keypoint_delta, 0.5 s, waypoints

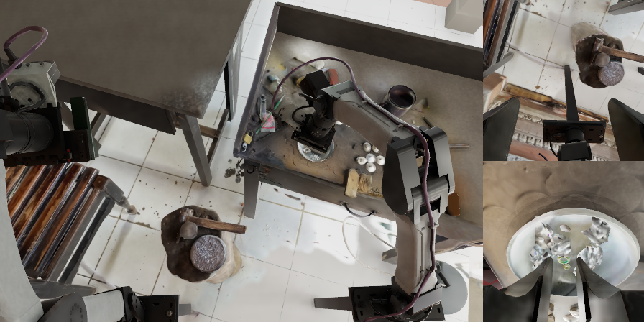R 220 821 403, -11 99 5, 39 0 92, 23. L -308 515 245, -2 87 49, 100 -1 7, 87. Camera 839, 0 91 40, 100 0 0

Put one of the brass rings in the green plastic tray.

R500504502503499502499500491 L500500500
